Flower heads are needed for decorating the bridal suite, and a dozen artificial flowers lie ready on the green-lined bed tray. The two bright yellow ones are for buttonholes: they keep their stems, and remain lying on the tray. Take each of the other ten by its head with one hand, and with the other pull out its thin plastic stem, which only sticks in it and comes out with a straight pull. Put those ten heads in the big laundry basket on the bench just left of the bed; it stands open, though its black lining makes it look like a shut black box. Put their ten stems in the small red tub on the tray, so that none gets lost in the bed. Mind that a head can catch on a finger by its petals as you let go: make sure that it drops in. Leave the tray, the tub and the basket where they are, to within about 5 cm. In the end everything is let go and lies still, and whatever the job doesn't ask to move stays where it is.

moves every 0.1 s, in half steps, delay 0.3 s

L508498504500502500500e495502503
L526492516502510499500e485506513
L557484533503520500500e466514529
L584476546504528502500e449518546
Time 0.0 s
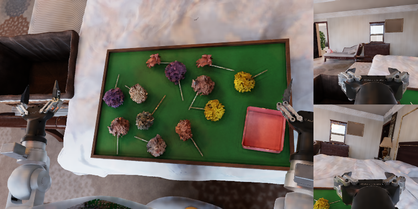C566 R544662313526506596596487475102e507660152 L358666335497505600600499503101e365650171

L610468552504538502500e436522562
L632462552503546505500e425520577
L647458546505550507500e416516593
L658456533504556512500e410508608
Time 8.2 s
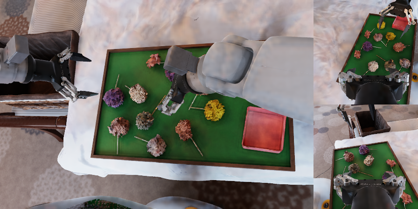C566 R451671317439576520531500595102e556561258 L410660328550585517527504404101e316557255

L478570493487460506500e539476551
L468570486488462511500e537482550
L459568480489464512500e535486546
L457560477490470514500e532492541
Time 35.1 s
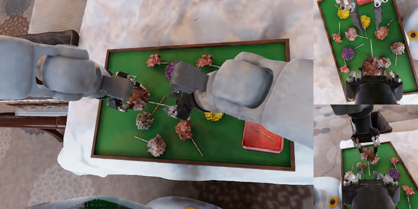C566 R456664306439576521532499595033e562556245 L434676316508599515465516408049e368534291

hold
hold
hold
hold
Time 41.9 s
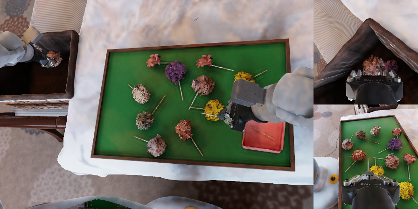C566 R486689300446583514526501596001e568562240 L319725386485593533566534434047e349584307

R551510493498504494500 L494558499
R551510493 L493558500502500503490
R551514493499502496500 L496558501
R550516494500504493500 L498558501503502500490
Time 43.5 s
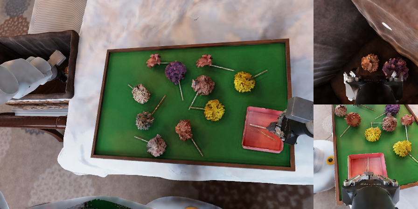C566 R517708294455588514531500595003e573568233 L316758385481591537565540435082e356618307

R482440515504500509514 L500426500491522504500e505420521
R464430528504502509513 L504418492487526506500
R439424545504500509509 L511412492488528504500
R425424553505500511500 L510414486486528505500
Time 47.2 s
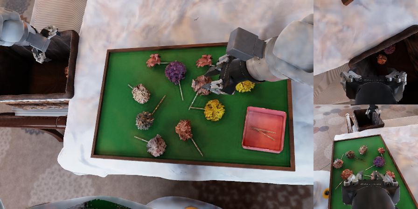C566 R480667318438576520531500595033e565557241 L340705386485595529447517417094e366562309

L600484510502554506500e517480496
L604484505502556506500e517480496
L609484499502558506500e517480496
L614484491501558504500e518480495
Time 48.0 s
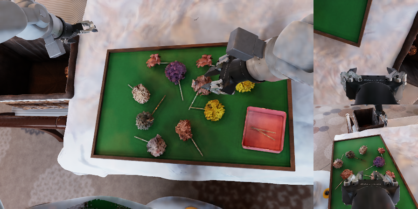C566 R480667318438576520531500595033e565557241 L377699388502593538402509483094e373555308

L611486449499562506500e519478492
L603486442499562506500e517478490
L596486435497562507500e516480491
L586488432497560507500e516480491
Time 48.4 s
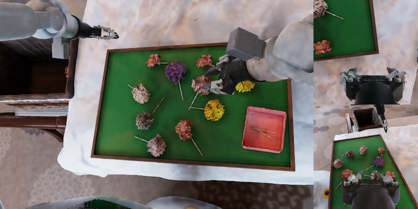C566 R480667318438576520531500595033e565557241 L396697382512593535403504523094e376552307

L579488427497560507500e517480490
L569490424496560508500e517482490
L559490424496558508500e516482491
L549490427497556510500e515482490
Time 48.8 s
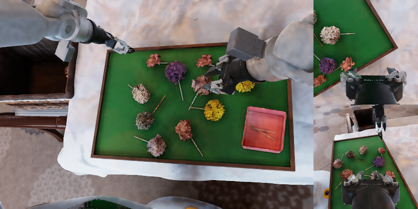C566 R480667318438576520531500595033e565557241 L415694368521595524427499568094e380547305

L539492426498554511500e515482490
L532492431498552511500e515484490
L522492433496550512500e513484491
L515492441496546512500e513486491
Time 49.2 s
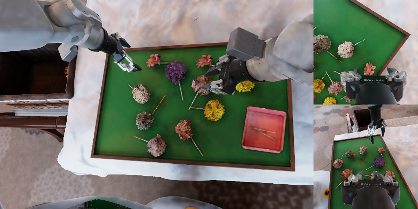C566 R480667318438576520531500595033e565557241 L424693355522597514457497590094e383544303

L509492447498544511500e512486489
L505492452498540511500e510486490
L503492456498538511500e510488490
L499492464500534510500e509488491
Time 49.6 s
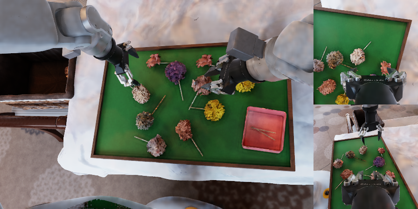C566 R480667318438576520531500595033e565557241 L428692343516599505493496600094e386541301

L497492468500530510500e509488491
L498492472499528508500e507490493
L499492478500524507500e505492494
L498494484502520506500e504492495
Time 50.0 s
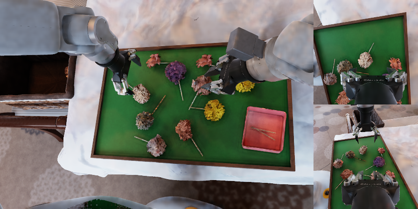C566 R480667318438576520531500595033e565557241 L426690334507600501523497597094e388539300

L498496484501516504500e504494495
L499496488500510503500e503496498
L501496492498506501500e502498499
L505498497e502498499
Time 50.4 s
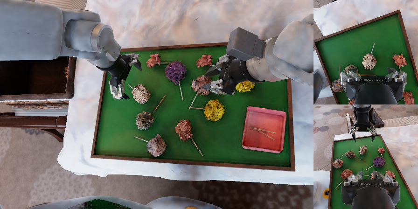C566 R480667318438576520531500595033e565557241 L425689331501600501539498592094e389537299

L506498498
L504498499
L504498499
hold
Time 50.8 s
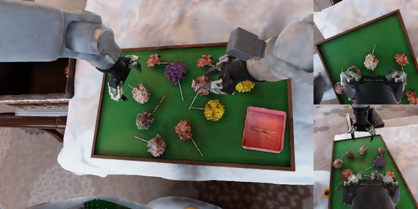C566 R480667318438576520531500595033e565557241 L424689330500600501542499591094e389537298

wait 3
L499524498500506500500
L497548500500510500500
L494562495500510503500e483552539
L492562499501508502500e473556538
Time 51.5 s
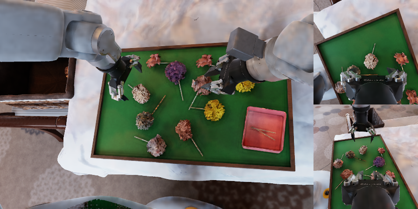C566 R480667318438576520531500595033e565557241 L425689330500600501543499590094e389538299

L499560496
L496558498
L494550499
L494542499e482544523
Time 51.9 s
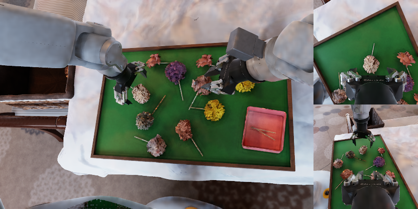C566 R480667318438576520531500595033e565557241 L425701330500600502549498587094e388546305

L494524499498500501460e472532515
L500510497497498500460
L500500503500500500460
L498500501500500500460
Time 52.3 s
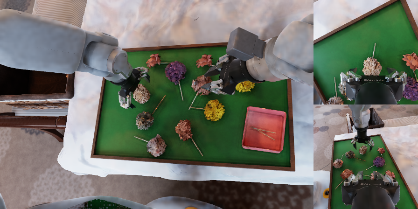C566 R480667318438576520531500595033e565557241 L424709330500600502550499587089e387554309

L497502500500500500460e482508503
L497500500500500500460e480510502
L500478497500500500460
L500452497500500500460
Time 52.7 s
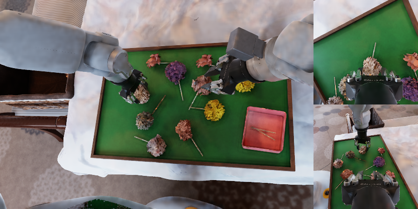C566 R480667318438576520531500595033e565557241 L424710330500600501550499587051e385555310

L510428503503490498490
L518418502504480495490
L538426498503472493490
L552438498503466490490
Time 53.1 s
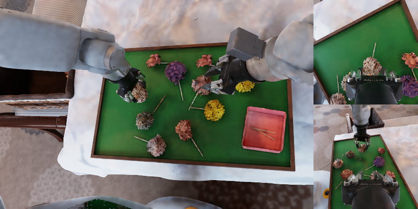C566 R480667318438576520531500595033e565557241 L424704329500600501548499588051e382552308

L567448497503466490490
L568452496502466489490
L571452496502468489490
L568452496500466490490e532468483
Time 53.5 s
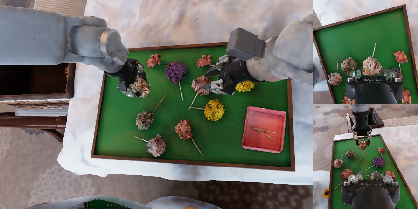C566 R480667318438576520531500595033e565557241 L432690329505600503527496596051e377545303

L571452496500466490490e545458478
L564454504503468490490
L537472503494436492490
L511488502487404492490e521482488
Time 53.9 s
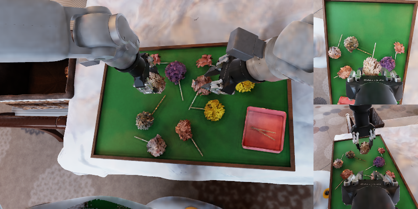C566 R480667318438576520531500595033e565557241 L445682327511599504503496600051e379543301

L497498502484392494490e532474483
L492500506485386496490e529476482
L491500501482380495490
L489500498479376495490
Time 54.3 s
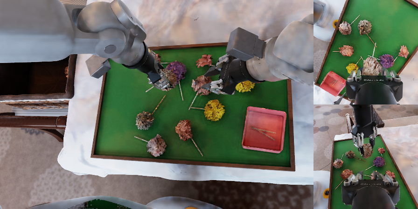C566 R480667318438576520531500595033e565557241 L455676327515599506451502587051e383538299

L492500499479374495490
L493500497481376494490e468518513
L495500496481380494490e452530522
L505502489480392489490
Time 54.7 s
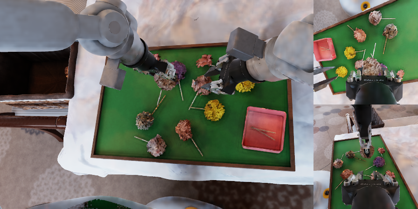C566 R480667318438576520531500595033e565557241 L455676327515599506404513526051e387535297

L508500494483398490490
L506498498486398490490
L506498498486396490490
L508498497484396492490
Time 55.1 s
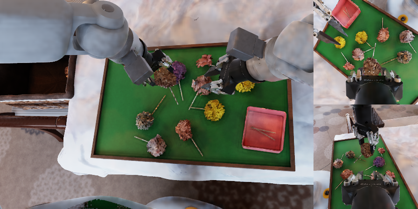C566 R480667318438576520531500595033e565557241 L454676327513599506415514449050e383538299

L508498497491442494490
L510498503499490496490e497502500
L508496504e504492495
L503498505
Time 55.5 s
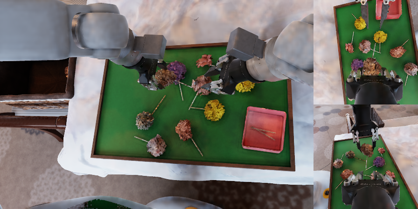C566 R480667318438576520531500595033e565557241 L454676327513599505482507402050e376544302

L505498504
L505498504
L504498502
hold
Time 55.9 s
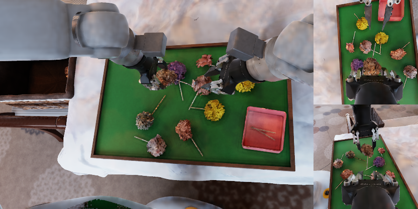C566 R480667318438576520531500595033e565557241 L454676327514599505485507401050e376545302

hold
hold
hold
hold
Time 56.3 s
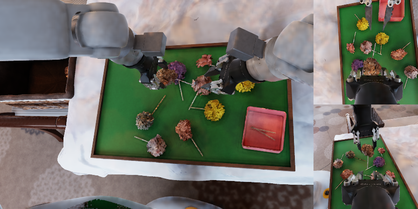C566 R480667318438576520531500595033e565557241 L455676328515599505484508402050e376545302

R482510505500502500500
R464520511500504500500
R457528508499504498500
R460530506
R463530504500502500500
R467532506
R469530505500502500490
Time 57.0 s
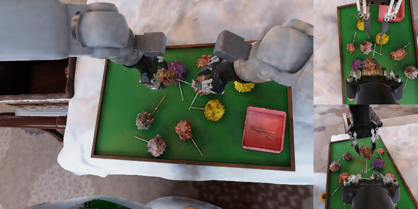C566 R474670321440577522534500594033e562558246 L455676328515599505484508402050e376545302

R473530507500502500490
R484518502498500501471
R493508500498500501476
R498500504500500500487
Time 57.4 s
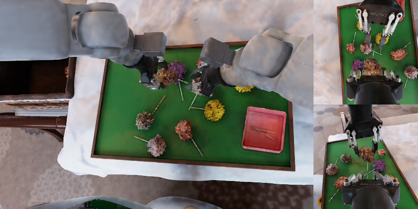C566 R468676323440577524536499593028e560561253 L455676328515599505484508402050e376545302

R497502502
R513504494
R526506489
R532508487
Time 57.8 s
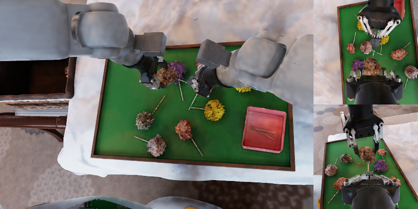C566 R466678323440577523535500593001e559562255 L455676328515599506484508402050e376545302

R525504490
R519502492
R517502493
R515502494
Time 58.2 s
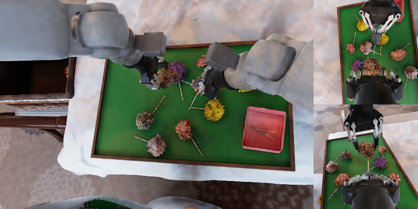C566 R470679321440577523535500594001e561562252 L455676328515599505484508402050e376545302

R514502495
R515502494
R514500495
R508500497
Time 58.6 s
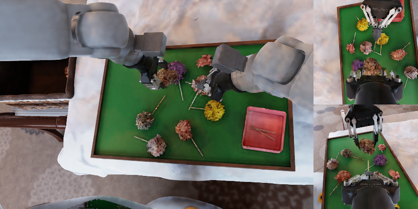C566 R474680320440577523535500594001e562562250 L455676328515599505484508402050e376545302

hold
hold
hold
L492504513500496500490e496502501
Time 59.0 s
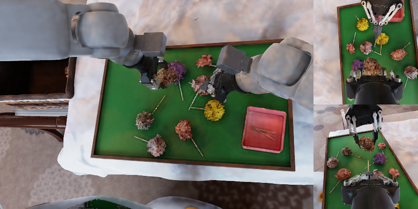C566 R475680319440577523535500593001e563563249 L455676328515599505484508402050e375545302

L467518547500486497490e487508502
L429536594502476496490e475514503
L378552635504466499490e466520504
L327562657507458500490e459526504
L277568662510454503490e453530503
L228566652511456509490e452532502
